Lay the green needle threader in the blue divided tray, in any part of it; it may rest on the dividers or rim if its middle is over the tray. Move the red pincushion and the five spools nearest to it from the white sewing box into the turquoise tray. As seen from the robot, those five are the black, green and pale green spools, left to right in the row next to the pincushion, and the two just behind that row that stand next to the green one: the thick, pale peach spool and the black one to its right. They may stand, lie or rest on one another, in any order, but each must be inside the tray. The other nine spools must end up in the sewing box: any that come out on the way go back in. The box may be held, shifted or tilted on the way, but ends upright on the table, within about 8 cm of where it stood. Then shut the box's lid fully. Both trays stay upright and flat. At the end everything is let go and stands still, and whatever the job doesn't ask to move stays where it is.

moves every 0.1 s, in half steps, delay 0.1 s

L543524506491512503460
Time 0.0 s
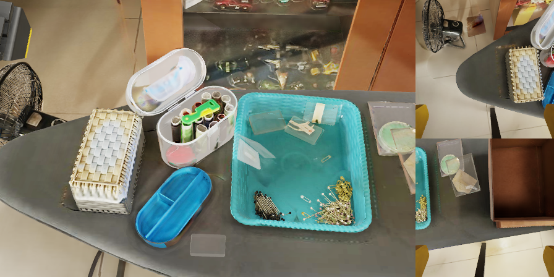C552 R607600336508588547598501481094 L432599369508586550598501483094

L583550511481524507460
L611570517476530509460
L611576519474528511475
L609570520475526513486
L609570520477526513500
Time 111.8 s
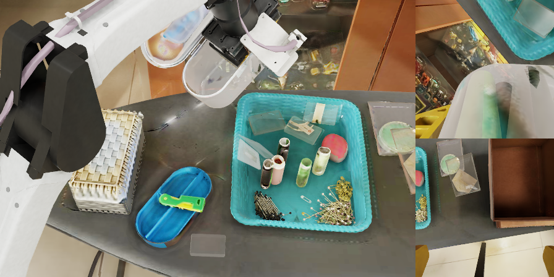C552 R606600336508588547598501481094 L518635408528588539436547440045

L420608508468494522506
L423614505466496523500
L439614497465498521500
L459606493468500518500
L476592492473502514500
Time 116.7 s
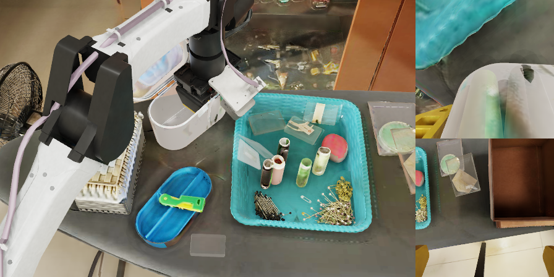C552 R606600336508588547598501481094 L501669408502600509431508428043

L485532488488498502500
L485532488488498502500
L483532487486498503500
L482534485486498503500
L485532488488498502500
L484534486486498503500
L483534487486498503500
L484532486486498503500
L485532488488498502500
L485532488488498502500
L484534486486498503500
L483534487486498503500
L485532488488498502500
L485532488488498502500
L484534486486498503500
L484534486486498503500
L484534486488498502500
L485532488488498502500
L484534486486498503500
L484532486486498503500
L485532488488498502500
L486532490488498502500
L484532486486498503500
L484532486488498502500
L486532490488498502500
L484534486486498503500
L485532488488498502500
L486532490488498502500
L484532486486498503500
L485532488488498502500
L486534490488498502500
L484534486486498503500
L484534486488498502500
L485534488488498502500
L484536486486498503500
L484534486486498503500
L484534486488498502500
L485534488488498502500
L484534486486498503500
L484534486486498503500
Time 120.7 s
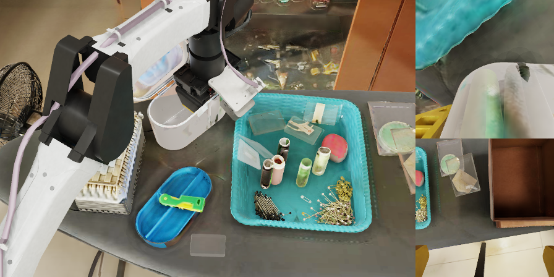C552 R606600336508588547598501481094 L501669408502600509431508428044

L484534486486498503500
L485532488488498502500
L485532488488498502500
L484534486488498502500
L484534486486498503500
L484534485486498503500
L484532486486498503500
L484532486486498503500
L485532488488498502500
L486534490488498502500
L484534486488498502500
L484534486486498503500
L484534486486498503500
L484534486486498503500
L485532488488498502500
L485532488488498502500
L484534486488498502500
L484534486486498503500
L484534486486498503500
L484532486488498502500
L485532488488498502500
L484534486486498503500
L484532486486498503500
L484536486488498502500
L485540488488498502500
L484544486486498503500
L484548485486498503500
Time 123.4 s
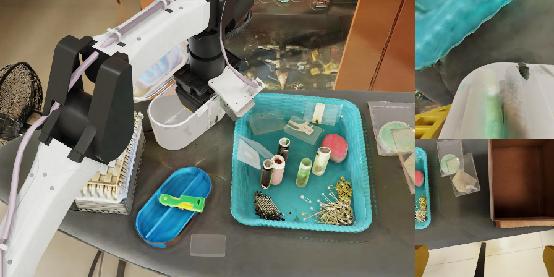C552 R606600336508588547598501481094 L501670408502600509431508428044

L484546485486498503500
L484546485486498503500
L481542483486498503500
L481542483486498503500
L500500500500500500500
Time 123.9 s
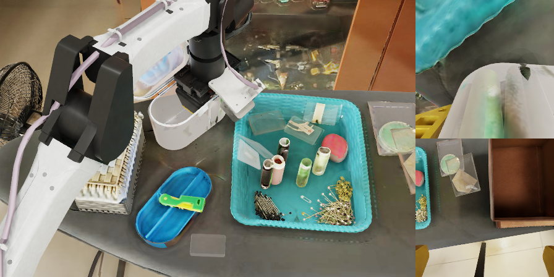C552 R606600336508588547598501481094 L501670409502600509431508428044

hold
hold
L496504499
L496506499
L497506497
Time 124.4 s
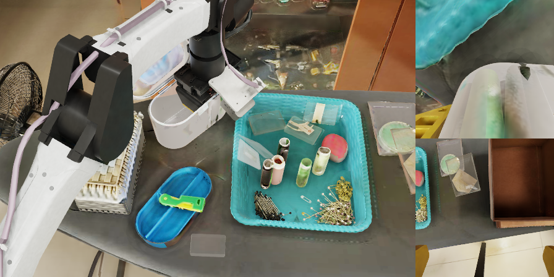C552 R606600336508588547598501481094 L501670409502599510431509428044

L496508495
L496508495
L496508495
L492510490492498501500
L488512483485498501500
L486514479484498502500
L488524479482498504500
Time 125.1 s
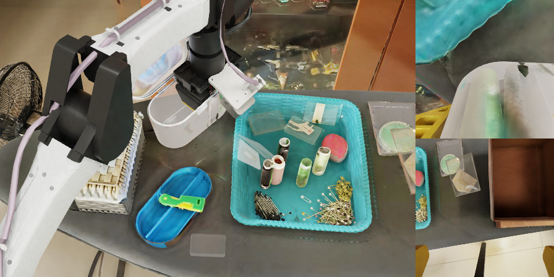C552 R606600336508588547598501481094 L501668409503599510431509428044

L486540479482498504500
L488548483484498504500
L488550483486498503500
L488554483484498504500
L486546479484498504500
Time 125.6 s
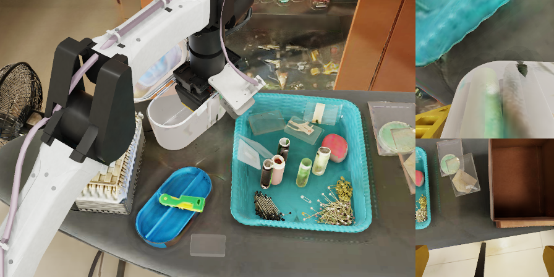C552 R606600336508588547598501481094 L501669408502600508431507428044

L487540481486498503500
L487540481484498504500
L487538481484498504500
L488536483486498503500
L488536485486498503500
L488536483486498503500
L488536485486498503500
L488536483486498503500
L488536485486498503500
L488536483486498503500
L488536485486498503500
L488536483486498503500
L488536485486498503500
L488536483486498503506
L488536485488498502500
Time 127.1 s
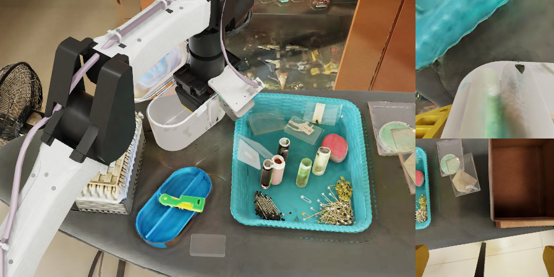C552 R606600336508588547598501481094 L501670408501600508431507428043

L488536485486498503500
L487536481486498503500
L488536483486498503500
L487536481486498503500
L487536481486498503500
L487536481486498503500
L487536481486498503500
L487536481486498503500
L488530483486498503500
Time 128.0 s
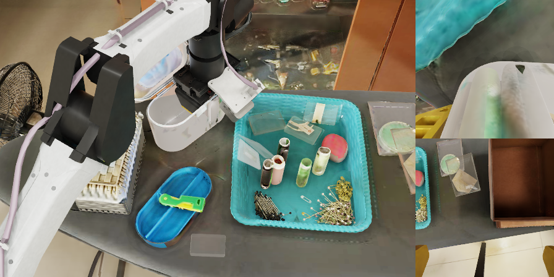C552 R606600336508588547598501481094 L500671408501600507431505428043

L491524488489498500500
L495522491491498499500
L494522489491498499500
L492522490490498502500
L494522489490498502500
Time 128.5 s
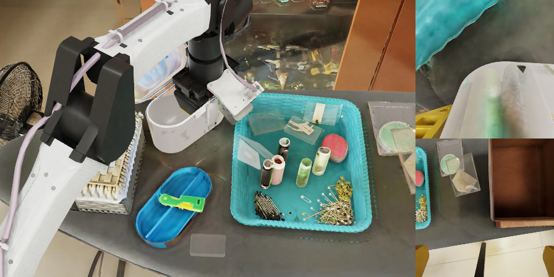C552 R606600336508588547598501481094 L500671407500600506431504428043

L495520493492498501500
L496520495493498498500
L498520494494498500500
L495520493494498500500
L495520493492498501500
L495522493492498501500
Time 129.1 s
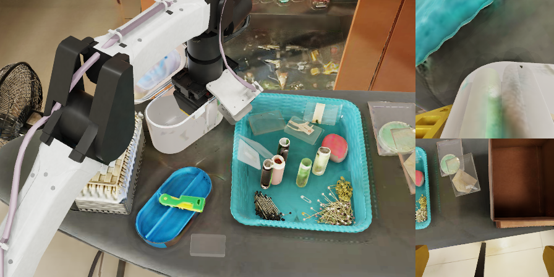C552 R606600336508588547598501481094 L500671407500600505431504428042

L498520494494498500500
L496520495494498500500
L496520495494498500500
L495520493494498500500
L495520493492498501516
L495522493492498501516
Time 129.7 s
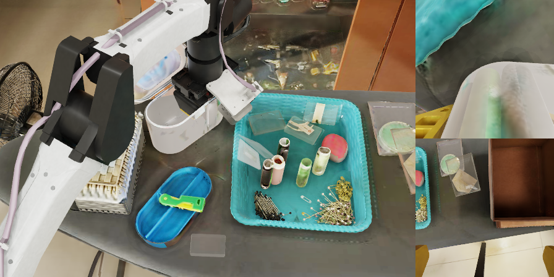C552 R606600336508588547598501481094 L500671407500600505431504428045

L497518497494498500509
L496512499
L496510499
L496510499
L496492499500498500500
L496472499504500499500
L496454499505498496500
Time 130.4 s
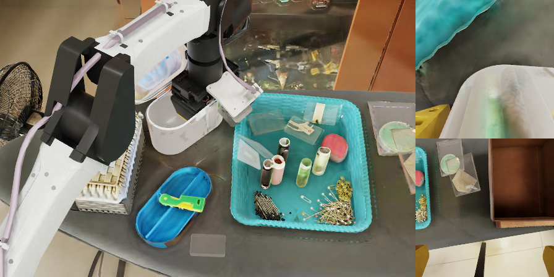C552 R606600336508588547598501481094 L500673406501600503431503427057

L496434499507498495500
L499404504514498491500
L502378510519498487500
L502362510524500485500
L500360511526500484500
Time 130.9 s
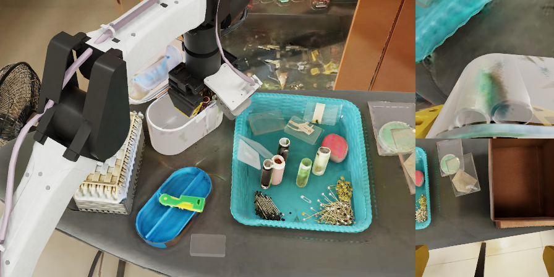C552 R606600336508588547598501481094 L499665405502600505431506427057

L488378502513478478523
L471400491497456475523
L455428482485432469511
L448440479480414463500
L448438474484404457500
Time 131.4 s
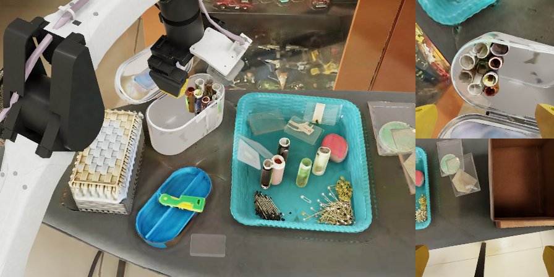C552 R606600336508588547598501481094 L494649405513599508449514415079

L452432473489400453500
L454432468494398449500
L454436466494398447500
L451442465493396445500
L450444467491396446500
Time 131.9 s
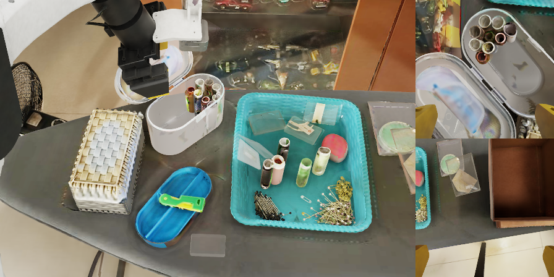C552 R606600336508588547598501481094 L482640401533592522513518403079

L448452474489398447500
L448458480489400447500
L451472494473428448500
L455482504458456447500
L464494519451478446500
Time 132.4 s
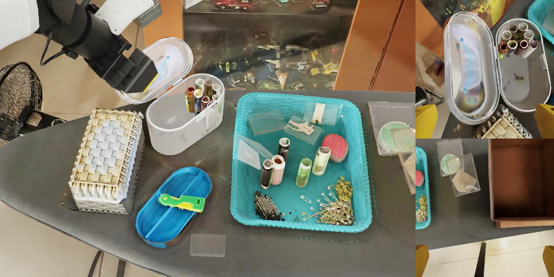C552 R606600336508588547598501481094 L470635397542582538567499426079

L479494537455492442500
L493498539462498442500
L498498537467502444500
L503498533470502447500
L506502534473504448500
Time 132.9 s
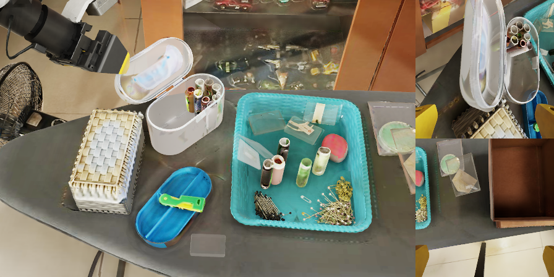C552 R606600336508588547598501481094 L462640402564575515568453443079

L504506535473504450500
L503510537476504451500
L505498530492504465500
L506486523504504477500
L508472516510502488500
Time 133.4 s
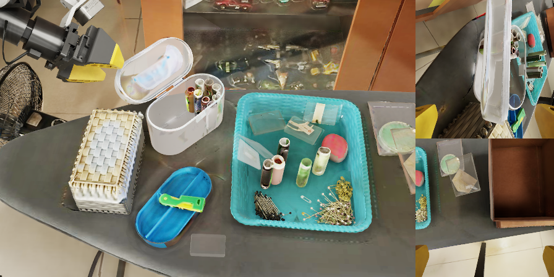C552 R606600336508588547598501481094 L461647406582558500552426458079

L507474514512502491500
L504480511509502495500
L503482509507502495500
L503484509508502497500
L502484512508502497500
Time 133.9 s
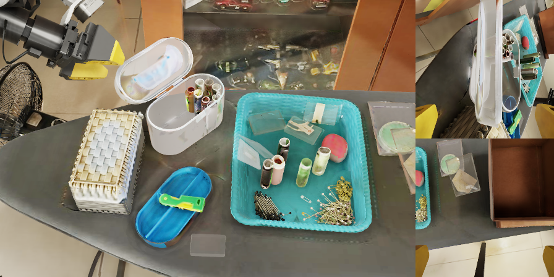C552 R606600336508588547598501481094 L462645406583555500550425457079

L502484512508502497500
L502484512508502497500
L502486510508502497500
L502486510508502497500
L502486510506502498500
L502486510506500498500
L502486510506500498500
L503488509505500496500
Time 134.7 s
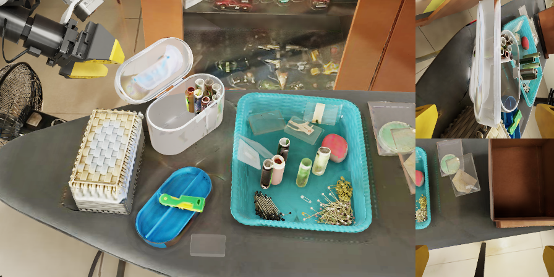C552 R606600336508588547598501481094 L462645407584555500550425456079

L503488508
L503488508
L503488508
L501488508
L501488508
L501490508
L501490508
L501490508
L501490508
L501490508
L501492508
L499494504
